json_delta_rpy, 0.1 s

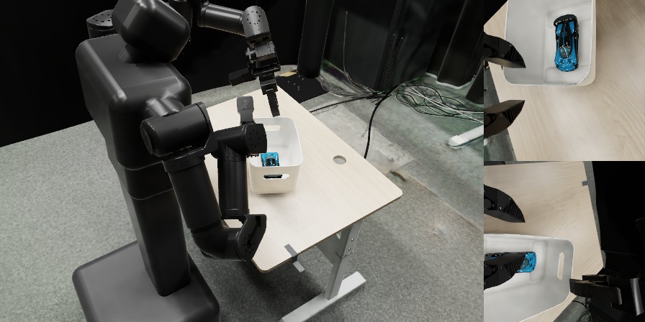R 318 -35 187, 37 63 -69, 90 -44 8, 49. L 495 62 177, 19 -19 -96, 50 86 -8, 51. Camera -238 -900 1099, 37 61 -70, 85 -52 0

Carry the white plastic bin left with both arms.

{"right": {"position": {"x": 0.6, "y": 0.3, "z": -13.1}, "rotation": {"roll": 0.9, "pitch": -0.4, "yaw": 0.0}, "grip": 0.30}, "left": {"position": {"x": -0.5, "y": 0.3, "z": -10.5}, "rotation": {"roll": 0.3, "pitch": 0.0, "yaw": 0.2}, "grip": 0.30}}
